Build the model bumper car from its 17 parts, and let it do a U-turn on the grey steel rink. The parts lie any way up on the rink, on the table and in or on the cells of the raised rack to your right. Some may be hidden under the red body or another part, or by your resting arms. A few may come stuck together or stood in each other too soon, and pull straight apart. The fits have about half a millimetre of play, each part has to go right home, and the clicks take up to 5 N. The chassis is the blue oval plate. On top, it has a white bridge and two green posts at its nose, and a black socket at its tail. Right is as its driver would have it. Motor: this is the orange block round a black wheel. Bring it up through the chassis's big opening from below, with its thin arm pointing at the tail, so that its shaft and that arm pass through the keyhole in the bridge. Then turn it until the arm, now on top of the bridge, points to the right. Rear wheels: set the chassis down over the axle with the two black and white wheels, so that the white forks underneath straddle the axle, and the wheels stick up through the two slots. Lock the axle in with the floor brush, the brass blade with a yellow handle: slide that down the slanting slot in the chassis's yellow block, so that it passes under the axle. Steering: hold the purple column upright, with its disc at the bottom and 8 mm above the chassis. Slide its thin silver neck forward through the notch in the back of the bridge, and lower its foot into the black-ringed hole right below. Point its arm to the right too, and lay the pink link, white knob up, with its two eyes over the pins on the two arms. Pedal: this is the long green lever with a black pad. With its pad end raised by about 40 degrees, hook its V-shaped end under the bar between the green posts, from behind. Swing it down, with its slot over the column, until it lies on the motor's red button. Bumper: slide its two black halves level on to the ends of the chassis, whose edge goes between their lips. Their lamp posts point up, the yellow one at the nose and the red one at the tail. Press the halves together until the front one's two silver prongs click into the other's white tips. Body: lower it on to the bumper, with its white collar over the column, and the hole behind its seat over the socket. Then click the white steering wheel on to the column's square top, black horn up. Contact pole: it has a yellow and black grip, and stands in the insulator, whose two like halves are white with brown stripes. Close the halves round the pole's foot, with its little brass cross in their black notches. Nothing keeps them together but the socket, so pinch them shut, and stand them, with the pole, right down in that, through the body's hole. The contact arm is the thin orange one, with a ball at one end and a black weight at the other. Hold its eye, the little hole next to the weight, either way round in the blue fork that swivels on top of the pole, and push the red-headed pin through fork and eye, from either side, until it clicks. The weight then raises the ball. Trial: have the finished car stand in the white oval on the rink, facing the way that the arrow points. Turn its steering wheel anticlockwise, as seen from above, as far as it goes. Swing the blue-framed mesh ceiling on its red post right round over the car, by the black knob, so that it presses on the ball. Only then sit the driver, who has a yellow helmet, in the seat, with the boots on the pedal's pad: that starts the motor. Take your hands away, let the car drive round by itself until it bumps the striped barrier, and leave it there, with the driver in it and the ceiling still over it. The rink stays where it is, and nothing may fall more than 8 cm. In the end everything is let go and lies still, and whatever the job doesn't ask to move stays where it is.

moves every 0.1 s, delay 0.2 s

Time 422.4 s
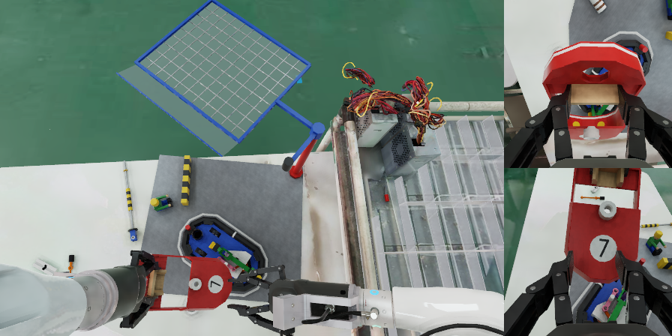C570 R497675243409542508501484599046e604612190 L461671249507599508508492599048e419559206

R492499500 L504507499499506499490
R491500499500500502500 L503508499499505499490
R492500501e494509499 L504507499499505499490
R492501501500500502500 L504507499499506499490
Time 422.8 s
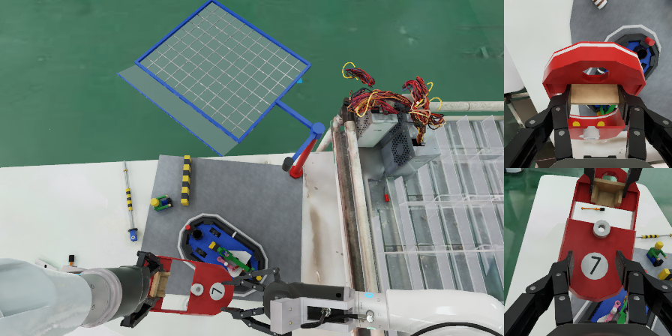C570 R494675242408539507501484599046e602615189 L462674249508600506515493599048e420561207

R492501499501500502500 L504507499499506499490
R493500498 L503505500499504499490e502499501
R497499500 L503502500e501496500
R499499502 L502500501
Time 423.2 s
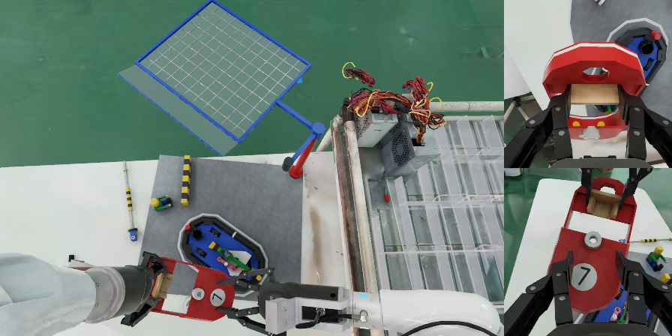C570 R491675242407537508501483599046e601617189 L463677248509600504523494597048e420563207

L502499500
L502499500
hold
hold
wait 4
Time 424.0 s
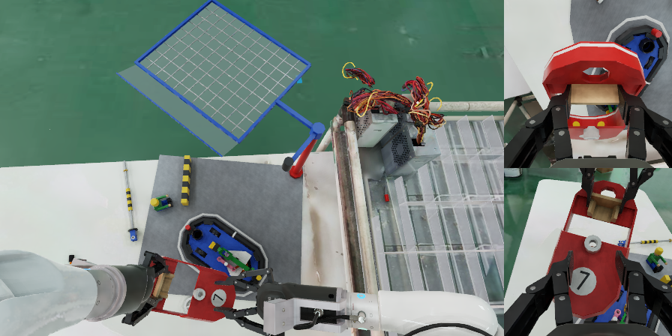C570 R491675243407537508502483598046e600618189 L463677248510599504523494597048e421562207

hold
R493503501499500502493
R488505501499501502493
R486504497499500502495
R489503499
R491503501
